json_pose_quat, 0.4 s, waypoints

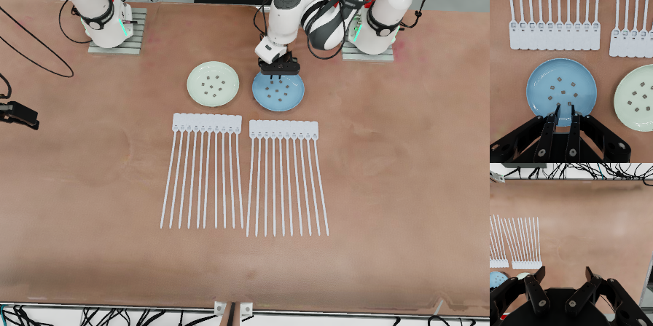R 579 -482 409, -9 0 -100, -3 -100 1, 89. L 204 134 75, -1 1 -100, 0 -100 -1, 28. Camera 860 20 1022, -31 1 -95, -2 100 1
{"right": {"position": [0.579, -0.482, 0.409], "rotation": [0.002, 0.999, -0.017, -0.045], "gripper": 0.089}, "left": {"position": [0.204, 0.134, 0.075], "rotation": [0.007, -1.000, -0.001, 0.004], "gripper": 0.028}}

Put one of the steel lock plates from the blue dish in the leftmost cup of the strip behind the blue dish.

{"left": {"position": [0.193, 0.151, 0.086], "rotation": [0.000, -1.000, 0.003, 0.002], "gripper": 0.027}}
